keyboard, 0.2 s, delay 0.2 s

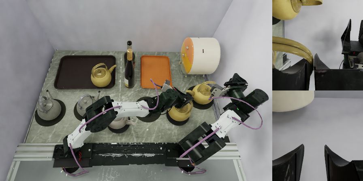R 503 635 470, -10 9 99, 0 -100 9, 34. L 309 733 405, 81 23 54, 19 -97 13, 5. Camera 925, 3 85 52, 100 -3 0

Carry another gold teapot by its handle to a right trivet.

R> x1 L> d1 f4 s1 x5
